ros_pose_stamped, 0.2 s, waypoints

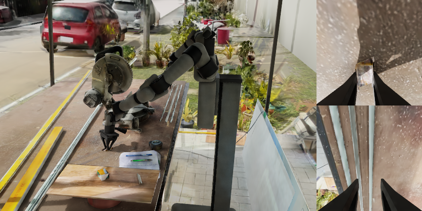R 271 -585 129, 0 -14 -99, 100 -1 1, 29. L 516 227 15, 11 13 -98, -78 63 0, 20. Camera 12 1789 853, 13 -93 -34, -99 -14 0
right_pose: {position: {x: 0.2710, y: -0.5846, z: 0.1293}, orientation: {x: 0.707, y: 0.703, z: -0.048, w: 0.051}}
right_gripper: {position: 0.0294}
left_pose: {position: {x: 0.5164, y: 0.2275, z: 0.0147}, orientation: {x: -0.431, y: 0.898, z: 0.036, w: 0.081}}
left_gripper: {position: 0.0202}

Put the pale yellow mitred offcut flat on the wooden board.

right_pose: {position: {x: 0.2711, y: -0.5846, z: 0.1293}, orientation: {x: 0.707, y: 0.704, z: -0.048, w: 0.051}}
right_gripper: {position: 0.0299}
left_pose: {position: {x: 0.5159, y: 0.2285, z: 0.0149}, orientation: {x: -0.431, y: 0.898, z: 0.041, w: 0.079}}
left_gripper: {position: 0.0000}
